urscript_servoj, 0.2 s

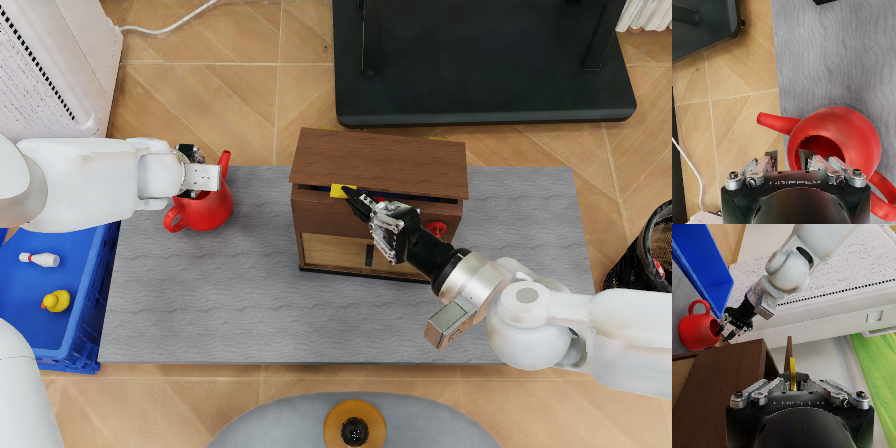R joints 9 32 -82 123 -6 -21 22, 473 12 508, 69 71 -15, 25 -3 97, 7. L joints -34 -64 127 -73 -53 9 3, 660 277 253, 53 -5 -85, -85 8 -53, 27. Camera 84 27 1233, 43 0 -90, 0 -100 0
servoj([0.1579, 0.5662, -1.4266, 2.1493, -0.1045, -0.3644, 0.3839]) # right
rq_move(237) # right
servoj([-0.6011, -1.1145, 2.2179, -1.2824, -0.9221, 0.1647, 0.0525]) # left
rq_move(188) # left

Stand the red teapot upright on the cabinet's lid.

servoj([0.0645, 0.5900, -1.4294, 2.1005, -0.2326, -0.3960, 0.4577]) # right
rq_move(242) # right
servoj([-0.6005, -1.1145, 2.2172, -1.2815, -0.9229, 0.1647, 0.0534]) # left
rq_move(186) # left
